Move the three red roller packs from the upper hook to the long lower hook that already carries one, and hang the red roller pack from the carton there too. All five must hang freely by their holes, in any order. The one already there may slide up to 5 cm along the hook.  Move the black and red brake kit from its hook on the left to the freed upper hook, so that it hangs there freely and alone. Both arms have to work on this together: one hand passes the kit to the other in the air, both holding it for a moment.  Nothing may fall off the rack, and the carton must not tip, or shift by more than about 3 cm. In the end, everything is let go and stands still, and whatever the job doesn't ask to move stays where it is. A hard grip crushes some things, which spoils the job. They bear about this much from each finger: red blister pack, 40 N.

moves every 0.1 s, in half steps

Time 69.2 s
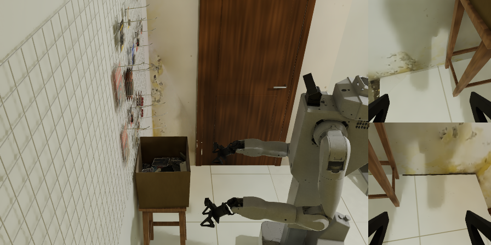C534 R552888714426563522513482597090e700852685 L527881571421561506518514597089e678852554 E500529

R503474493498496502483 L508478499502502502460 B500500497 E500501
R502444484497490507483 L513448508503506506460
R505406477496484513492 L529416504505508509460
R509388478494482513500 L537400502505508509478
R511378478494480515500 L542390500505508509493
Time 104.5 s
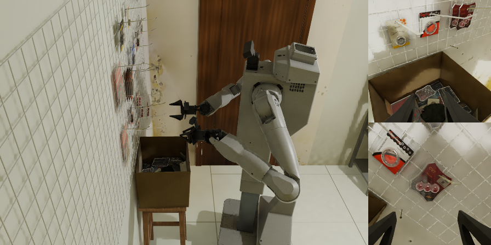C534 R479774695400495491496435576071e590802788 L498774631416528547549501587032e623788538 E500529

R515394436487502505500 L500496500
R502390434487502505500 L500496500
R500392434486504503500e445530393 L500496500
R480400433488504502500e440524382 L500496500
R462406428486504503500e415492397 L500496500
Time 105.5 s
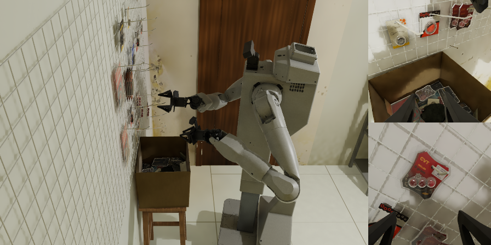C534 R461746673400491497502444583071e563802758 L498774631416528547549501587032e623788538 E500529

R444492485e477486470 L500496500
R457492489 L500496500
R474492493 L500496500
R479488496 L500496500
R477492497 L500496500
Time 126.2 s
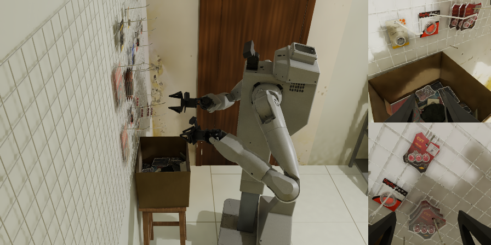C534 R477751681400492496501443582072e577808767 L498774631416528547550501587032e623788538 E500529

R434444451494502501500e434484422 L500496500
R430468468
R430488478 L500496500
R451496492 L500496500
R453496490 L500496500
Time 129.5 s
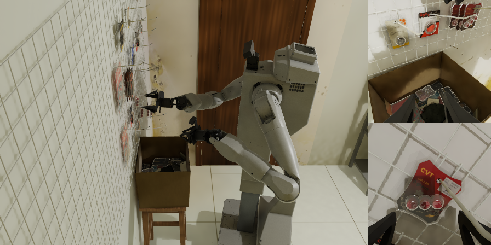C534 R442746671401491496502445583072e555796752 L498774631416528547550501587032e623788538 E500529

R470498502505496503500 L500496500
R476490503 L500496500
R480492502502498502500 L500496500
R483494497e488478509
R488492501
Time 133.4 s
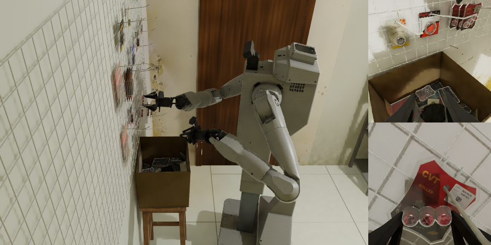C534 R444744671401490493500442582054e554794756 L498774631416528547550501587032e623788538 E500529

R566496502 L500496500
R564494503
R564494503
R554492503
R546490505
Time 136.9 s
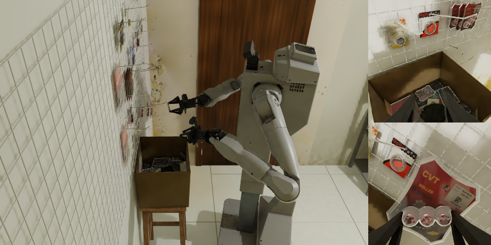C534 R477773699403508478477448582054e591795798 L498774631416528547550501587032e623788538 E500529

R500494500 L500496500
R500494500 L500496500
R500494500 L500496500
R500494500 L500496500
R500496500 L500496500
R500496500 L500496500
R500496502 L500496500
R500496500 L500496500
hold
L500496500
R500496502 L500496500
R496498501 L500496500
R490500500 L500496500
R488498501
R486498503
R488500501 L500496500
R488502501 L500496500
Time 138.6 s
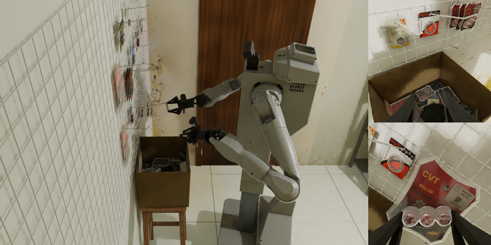C534 R475773700403507478478448582054e590795797 L498774631416528547550501587032e623788538 E500529

R492498500
R498496498
R500494498
R500494498 L500496500
R500494498
R500496498
R500496498
R500496500
R500496500
hold
R500496500
R500496500 L500496500
R500496500
R494500499
R487504499 L500496500
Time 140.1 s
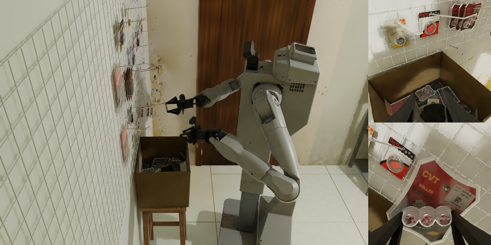C534 R473774700403507478478448582054e589795796 L498774631416528547550501587032e623788538 E500529

R477504499500504502500 L500496500
R473504500499506506500 L500496500
R467504497498510511500
R462506496498514511500
R474504495499510506500 L500496500
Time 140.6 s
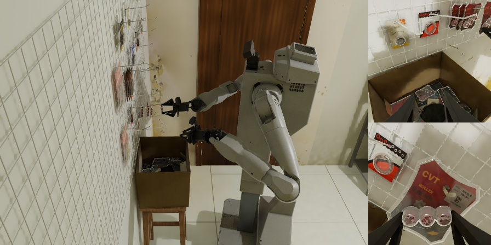C534 R466776699401501485487447584054e585798791 L498774631416528547550501587032e623788538 E500529

R478502494499508506500 L500496500
R477500497500510508500
R475504499499510506500 L500496500
R486502493499504504500 L500496500
R489502498e504514479
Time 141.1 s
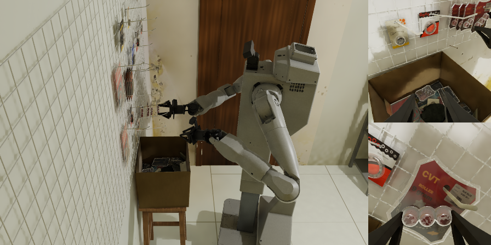C534 R461777699401495491495446584054e582801786 L498774631416528547550501587032e623788538 E500529

R488502501498502502500e504514481 L500496500
R488502501 L500496500
R485500499498504500500 L500496500
R484500499 L500496500
R487498499500502502500 L500496500
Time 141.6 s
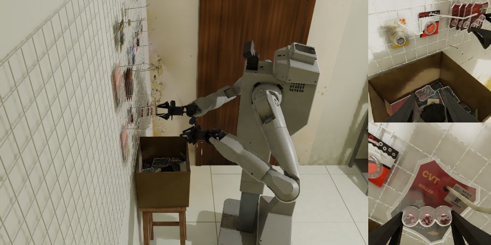C534 R458779699400494493497447585054e582803782 L498774631416528547550501587032e623788538 E500529

R494496501 L500496500
R498496502e505504493 L500496500
R500496502e505504493 L500496500
L500496500
hold
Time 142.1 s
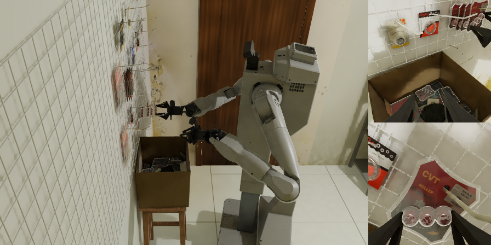C534 R457778699400493493498447585054e582803782 L498774631416528547550501587032e623788538 E500529

L500496500
L500496500
L500496500
hold
R498496500
R498496500 L500496500
R500494500 L500496500
R500496500 L500496500
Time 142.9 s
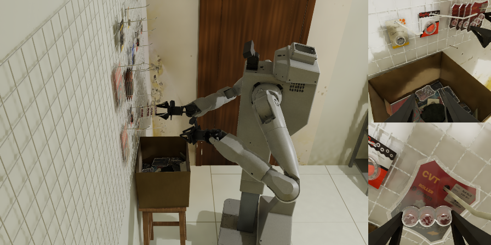C534 R457778699400493493498447585054e583804781 L498774631416528547550501587032e623789538 E500529

R500496500500500500519 L490514510497498497500
R500496500500500500519 L481532518496496491500
R524494499500500500512 L473540526495496487500
R551492499 L464530524494494491500
R571492499 L466524522494494493500
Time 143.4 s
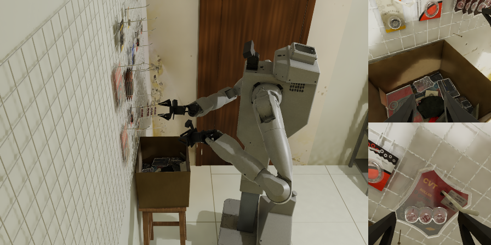C534 R463776698401492493498448585072e585805782 L494786637418538543546498589032e615792540 E500529

R575498507e560518514 L474522520494496493500
R575500509e564520511 L475518518494496493500
R549506502 L482506510
R545496511495490495495 L480508512497496497500e461492498
R549476528489484494495 L479522517496494493500e453494500
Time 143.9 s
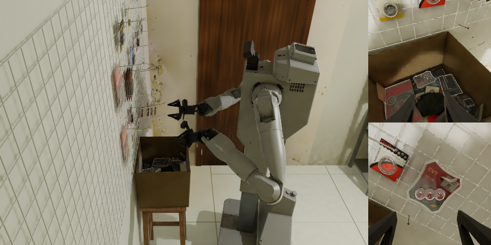C534 R477775698401495489493451587068e596807786 L490793641419545538542498591032e606796543 E500529

R553466540489486496490 L479528519496498491500
R546470545487482495490 L468518515495496495500
R544474542481472490490e565458568 L465530520494492491500
R530484535490482492490e549470547 L478524521498496492500e456504513
R529478543491486496490 L475518519499496494500e453498510
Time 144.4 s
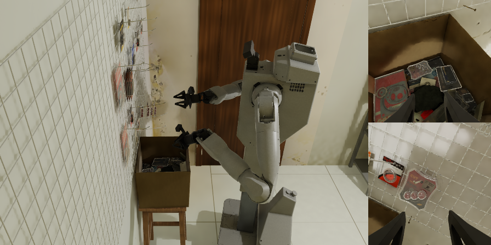C534 R487766709404496473477462590048e609799802 L486804647423554534539497592032e596801549 E500529

R539474531482474492490 L468526515492494491500
R529478533487484495490 L470512511495494495500
R524478546491488496490 L476518523498496492500e462510524
R536476535483474489494 L477534525496496489500e457510528
R529484531490482492500 L477520517496498493500
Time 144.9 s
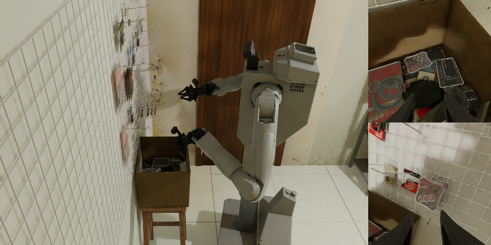C534 R494760716411496455457477587031e619788813 L482813651427563528535498594032e588804554 E500529

R526476546491486496500 L468512511497494496500
R536472535482476492500 L472526520496494493500
R531482532488482492500 L480522523498496492500e462502522
R520486539495488495500 L484518520498496492500e464492512
R524484526491484494500e534450524 L477510507495496497500
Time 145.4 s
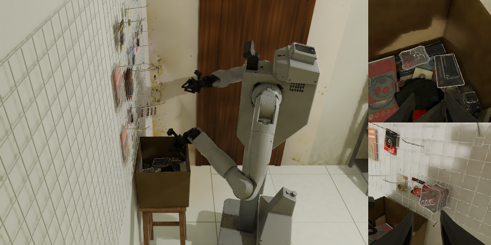C534 R501752724419493442443489581031e629774823 L478821656431568524532499595032e581807560 E500529

R522488526490486492500e533454522 L472504504496494499500
R518492525492490493500 L481508508497496497500
R511496514497494497500 L492506510e475486497
R509498512497496497500 L495498505e474474483
R508492510495494497500 L490488492
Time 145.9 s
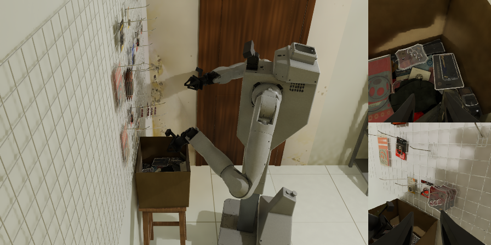C534 R505750727424492436436496576031e634766826 L476824658433571523531499595032e577807561 E500529

R509492512495494497500 L485484487
R507492515497496497500 L493490495
R509494512497496497500 L495492495e482476483
R508494510497494497500 L497494497e482474481
R504496509 L494490493
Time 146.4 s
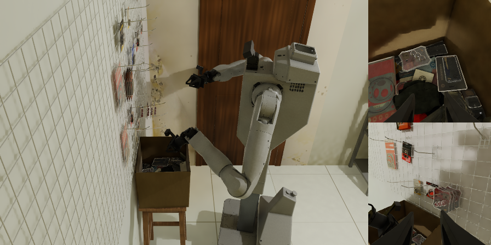C534 R507748730427491432432499573031e636761828 L475823657432570522530500595032e575804559 E500529

R500498508 L495490495
hold
L503500503
hold
L500496500
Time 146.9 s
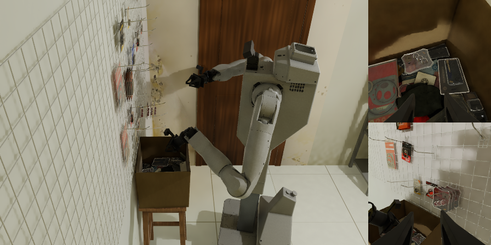C534 R507748730427491432432499573031e637760828 L474822657431569521529500596032e574803559 E500529

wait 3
R502496500 L500496500
R500496500 L500496500
R500496500 L500496500
R500496498 L500496500
R500496498 L500496502
R500494500 L500496500e483476485
R500494500 L500496500e468456472
L495490495e458442464
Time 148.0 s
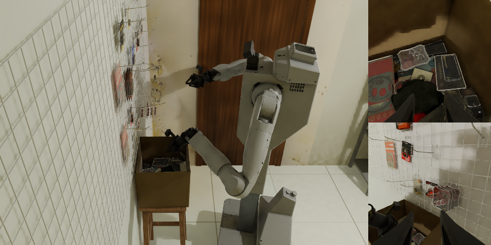C534 R507749731427491432432500573031e637760828 L476824658432570522530499595032e571799556 E500529

R500496500 L488484492e454438465
L493488495e452432465
Le452428465
R500496500 L501500494e450422466
R500496500 L498496492e448420468
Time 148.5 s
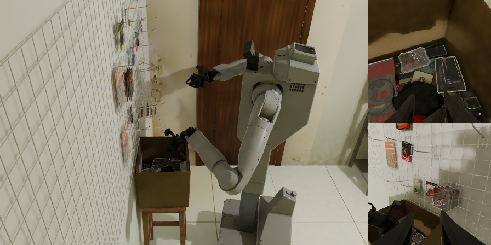C534 R507749731427491432432500573031e637760828 L475823658432570522531500595032e562788550 E500529

R500496500 L492490490e449418472
R502496498 L496494489e454420475
L498496488e457424479
R500496500 L502502491e459426482
R498496500 L500500492e460428486
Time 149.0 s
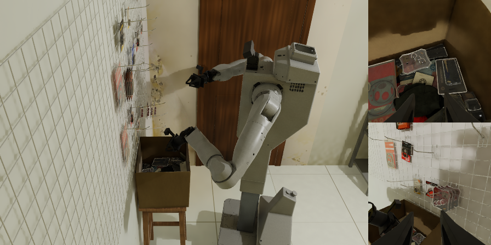C534 R507749731427491432432500573031e637760828 L475822658431569522531500595032e553775546 E500529

R500496500 L496496493e461430488
R500496500 L498496492e463432491
L498498492e464434493
R500496500 L501498494e466434495
R500496500 L498496492e467436497
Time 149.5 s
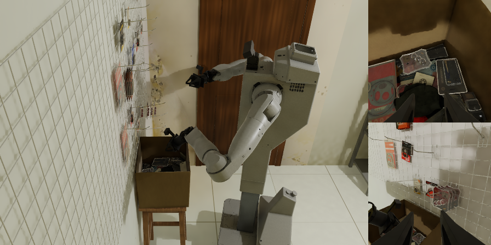C534 R507749731427491432432500573031e637760828 L474822658431569522530500595032e546764545 E500529

L499496494e467436499
L499498494e467436501
R500496500 L499496496e466436503
R500496500 L499496494e468436505
R500496500 L497496497
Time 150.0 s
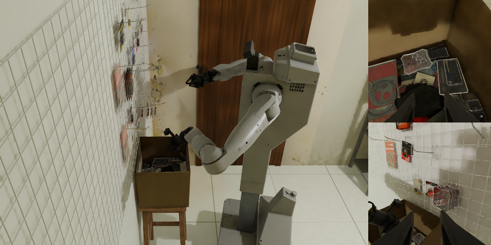C534 R507749731427491432432500573031e637760828 L474821657431569521530500595032e540754545 E500529

R500496500 L499496496
R500496500 L503504497
R500496500 L511514496
R500496500 L505506497
L498494500
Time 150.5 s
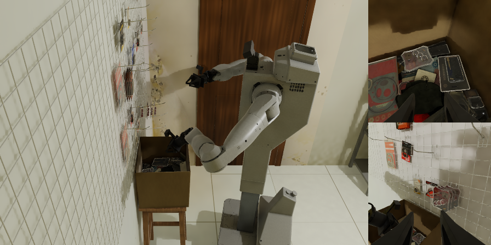C534 R507749731427491432432500573031e637760828 L475823657432570521530500595032e539752545 E500529

L496490501
hold
L503502497
hold
hold
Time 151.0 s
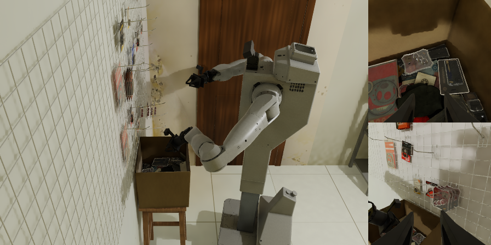C534 R507749731427491432432500573031e637760828 L474822657431569521530500596032e539752546 E500529

hold
L500496500
R500496500
R500496500
R500496500 L484514501499492496500
L470534504501486494500
L459550511500482492500e484550538
L460556513500482492500e486560542
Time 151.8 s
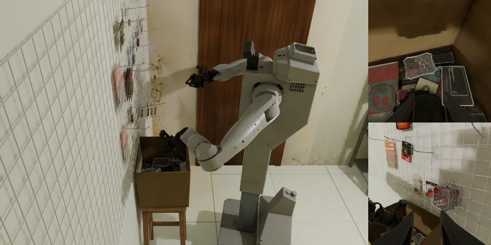C534 R507749731427491432432500573031e637760828 L466825658431570516520498598032e535755551 E500529

L463574510499478488500e485562546
L469584509499478486500
L470574514501482485500
L462560514502482489500
L471532508501486496500
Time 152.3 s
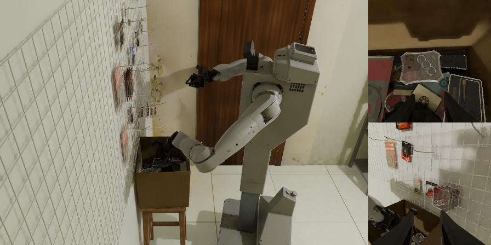C534 R507749731427491432432500573031e637760828 L456843659436577504502497600032e530766562 E500529

L475536509499486494500
R500496500 L474550512500484490500
L467548509498484492500e481520547
L474536514501486496500
R500496500 L480532510501488496500e491518535
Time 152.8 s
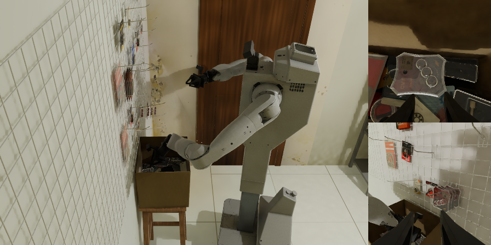C534 R507749731427491432432500573031e637760828 L450854660441580496489497599032e526770571 E500529

L486532509501490496500
L491528504501490496500
L501522504499496496500
L503518504499498496500
R500496500 L500516502499496496500
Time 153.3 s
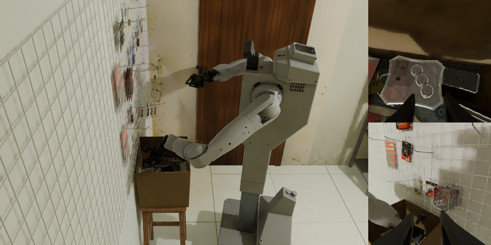C534 R507749731427491432432500573031e637760828 L446858662442581493483496599032e525773576 E500529

L500518500
R500496500 L500516502500496498500
R500496500 L502518502
L505518503501496496500
L504514501
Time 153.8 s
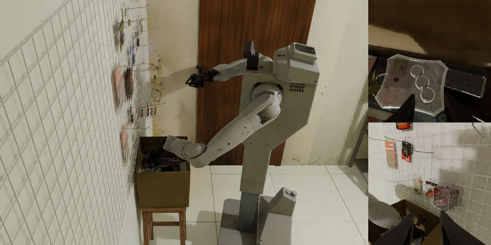C534 R507749731427491432432500573031e637760828 L445862661444582491480497598032e524775579 E500529

L504508501e509512502
R500496500 L504502501e508510500
L506504501
L508504498
R500496500 L506504499
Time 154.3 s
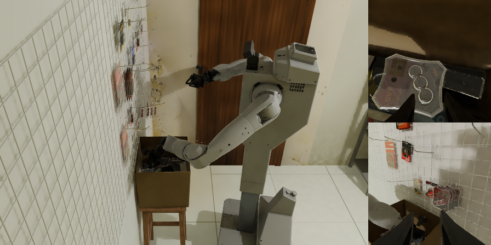C534 R507749731427491432432500573031e637760828 L445862662444582492479495598032e525776579 E500529

L504502499
R500496500
hold
R500496500 L500496500
L500496502
R500496500 L500496500
R500496500 L500496500
L500496500
R500496500 L500496500
L500496500
L497504496498500498500
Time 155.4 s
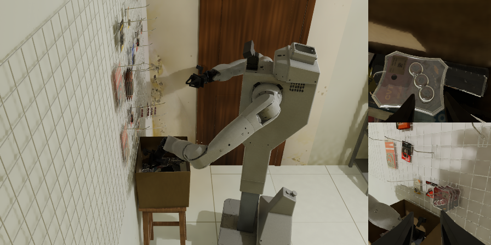C534 R507749731427491432432500573031e637760828 L446863662445583491479496598032e525777579 E500529

R500496500 L497510495
L497506496498498498500
L500508498
R500496500 L498508502
L496502503
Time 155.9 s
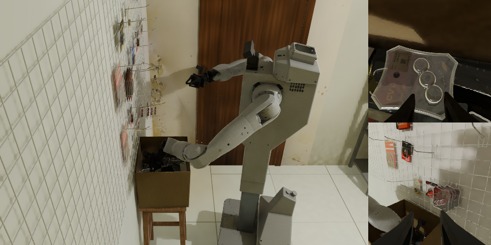C534 R507749731427491432432500573031e637760828 L447868660446584489479500598032e525777581 E500529

R500496500 L495502503
R500496500 L496506503e508512507
L496504501e507512505
R500496500 L502504502500498500495
R500496500 L506504501500500498495
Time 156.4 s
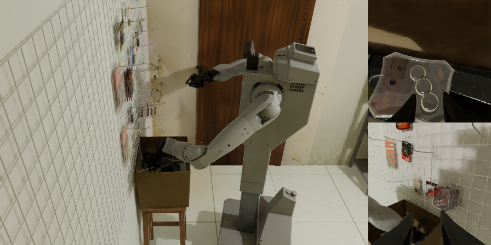C534 R507749731427491432432500573031e637760828 L445867661445583489478498598029e526779581 E500529

L502500502500500498490
L500496500500500500490
R500496500 L500494500500500500490
R500496500 L500494502500500500490
L500494500500500500495
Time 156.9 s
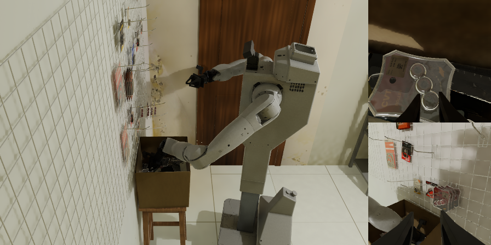C534 R507749731427491432432500573031e637760828 L445868661445583489478498598020e526779581 E500529

L500496500500500500495
R500496500 L500496500500500500495
R500496500 L500496500500500500505
hold
hold
R500496500
R502496500
R500496500
hold
R500496500
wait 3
R500496500
R500496500
R500496500
L508480500498508502500
L515464501497516505500
R500496500 L524444499495524507500
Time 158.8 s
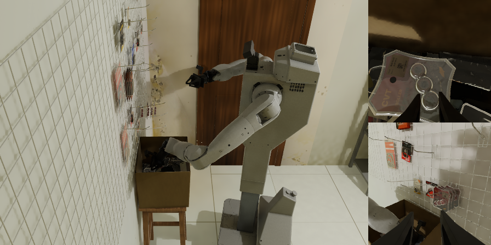C534 R507749731427491432432500573031e637760828 L449866662444583492486500599020e526777578 E500529

R500496500 L521428492496528511500
R500496500 L524412489497532513500
L530404488495534513500
R500496500 L534402489495534513500e531460426
R500496498 L537404490497536513500e538466429
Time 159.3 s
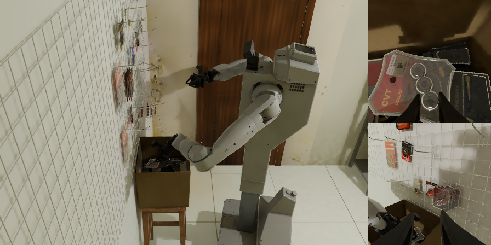C534 R507749731427491432432500573031e637760828 L457846662436576507516505599020e530767563 E500529

L542412487497536513500
R500496500 L549424481492534512500
L543422491491532516500
L533412503494532520500e537478453
R500496500 L524412515493530526500e534492466
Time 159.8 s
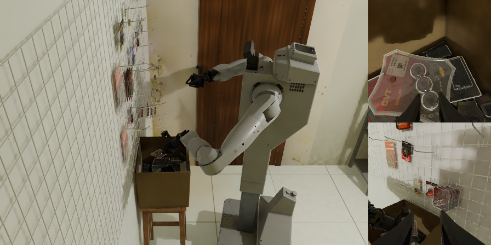C534 R507749731427491432432500573031e637760828 L468827662430567523544515588020e538761550 E500529

R500496500 L530432516491526526500
R500496500 L543466520488524523500
L537462531489522527500
L524450536490522531500e512520499
L522448538492522530500e516526501
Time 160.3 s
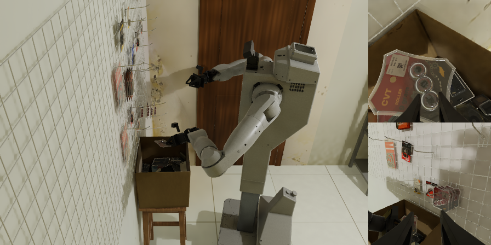C534 R507749731427491432432500573031e637760828 L475815668421551532554536576020e541761548 E500529

R500496500 L527452539490522531500
R500496500 L543472538489524525500
L535462542490524529500
L525446542492522532500e511520504
L519440541492520532500e513524503
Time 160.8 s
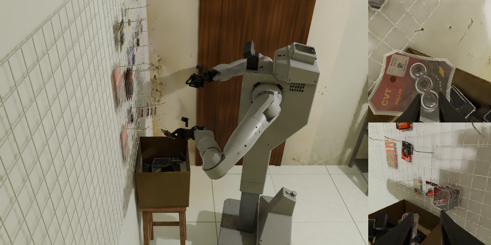C534 R507749731427491432432500573031e637760828 L481805677417533544555557561020e542764548 E500529

R500496500 L525444542491522533500
R500496500 L541470540489524527500
L535462540489522527500
L523444540492522532500e503508504
R500496500 L517432543493522534500e503508505
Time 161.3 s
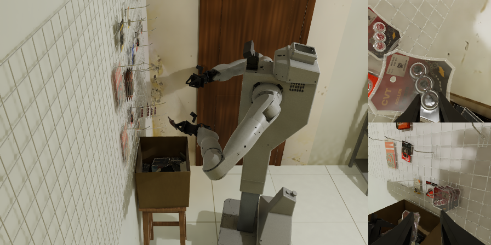C534 R507749731427491432432500573031e637760828 L489795687420516559547577543020e542766549 E500529

R500496500 L524446538492520532500
R500496500 L536472537489522525500
L523460534493518526500
R500496500 L510444529497514525500e495498505
R500496500 L504458518499508516500e500502502
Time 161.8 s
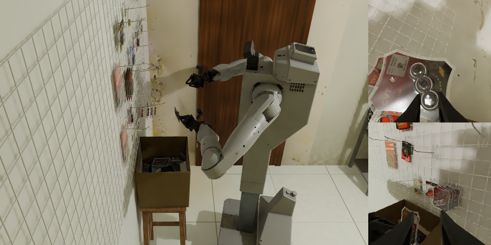C534 R507749731427491432432500573031e637760828 L494787695428504570535588531020e541766550 E500529

L503482505
R500496500 L506506501
L502496502
R500496500 L500490502
L498490502
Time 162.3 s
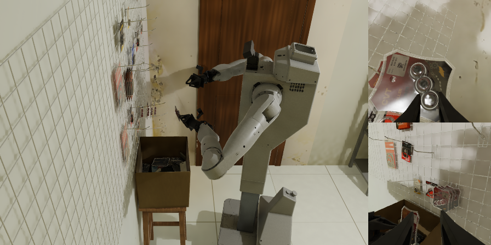C534 R507749731427491432432500573031e637760828 L495787695429504570535588530020e541766550 E500529

L500494502
L500496500
R500496500 L500496500
L500496500
L500496500
R500496500 L500496500
R500496500 L500496500
L490478502
R500496500 L483460506500498502500
L471442510502496502500
R500496500 L466434513
